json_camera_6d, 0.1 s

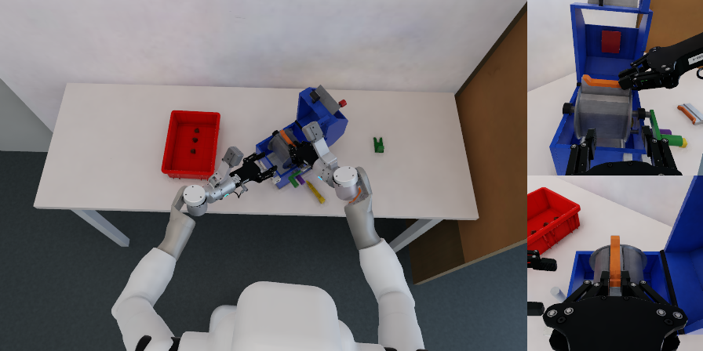R 93 -93 1227, -49 -45 75, 83 -52 22, 12. L 13 -42 1231, 80 -44 42, 60 68 -43, 55. Camera 1267, 1 -40 -92
{"right": {"position": [0.093, -0.093, 1.227], "rotation": [-0.286, -0.726, -0.625, 0.825, -0.518, 0.224], "gripper": 0.012}, "left": {"position": [0.013, -0.042, 1.231], "rotation": [0.093, -0.593, -0.800, 0.598, 0.675, -0.431], "gripper": 0.055}}

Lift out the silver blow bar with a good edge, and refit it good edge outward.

{"right": {"position": [0.091, -0.106, 1.196], "rotation": [-0.279, -0.721, -0.634, 0.825, -0.518, 0.227], "gripper": 0.000}, "left": {"position": [0.016, -0.056, 1.221], "rotation": [-0.081, -0.735, -0.674, 0.576, 0.517, -0.633], "gripper": 0.056}}
